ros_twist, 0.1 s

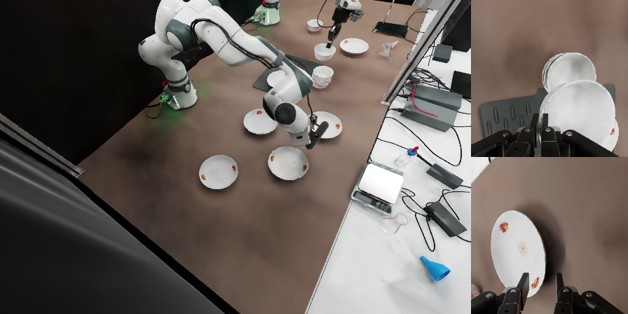R 731 -457 82, 15 60 -78, -20 -76 -62, 34. L 601 56 193, -4 -28 -96, -5 -96 28, 6. Camera 850 -1139 860, -36 42 -83, 83 55 -8

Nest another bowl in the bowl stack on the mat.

right_twist: {linear: {x: 0.000, y: 0.000, z: 0.000}, angular: {x: 0.00, y: 0.00, z: 0.00}}
right_gripper: {position: 0.034}
left_twist: {linear: {x: 0.027, y: -0.042, z: -0.039}, angular: {x: 0.03, y: 0.02, z: 0.27}}
left_gripper: {position: 0.000}
